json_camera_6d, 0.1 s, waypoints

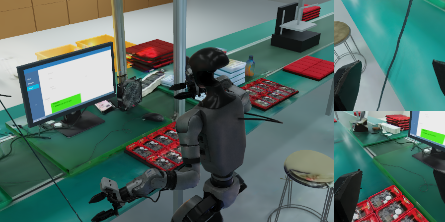R 29 -79 1623, -97 20 -16, -23 -44 87, 80. L -244 329 1263, -90 44 -4, -27 -48 84, 80. Camera 958, 0 -88 -47
{"right": {"position": [0.029, -0.079, 1.623], "rotation": [-0.103, -0.874, -0.476, -0.233, -0.444, 0.865], "gripper": 0.080}, "left": {"position": [-0.244, 0.329, 1.263], "rotation": [-0.349, -0.763, -0.544, -0.268, -0.475, 0.838], "gripper": 0.080}}

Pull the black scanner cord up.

{"right": {"position": [0.029, -0.083, 1.623], "rotation": [-0.095, -0.873, -0.479, -0.215, -0.451, 0.866], "gripper": 0.080}, "left": {"position": [-0.247, 0.320, 1.260], "rotation": [-0.331, -0.785, -0.524, -0.245, -0.465, 0.851], "gripper": 0.080}}
